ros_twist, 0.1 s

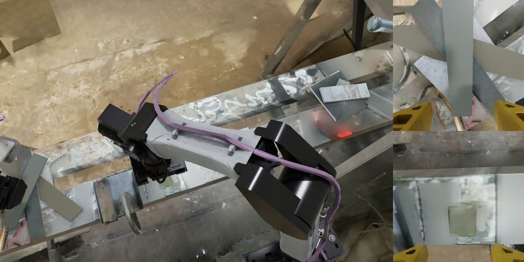R 265 -19 53, -1 1 -100, -5 -100 -1, 53. L 335 292 98, 12 -10 -99, -60 -80 0, 53. Camera 39 -17 804, 36 -14 -92, -36 -93 0

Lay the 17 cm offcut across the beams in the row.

right_twist: {linear: {x: -0.002, y: 0.004, z: -0.001}, angular: {x: 0.00, y: 0.00, z: 0.00}}
right_gripper: {position: 0.052}
left_twist: {linear: {x: 0.000, y: 0.000, z: 0.000}, angular: {x: -0.01, y: 0.06, z: 0.00}}
left_gripper: {position: 0.054}
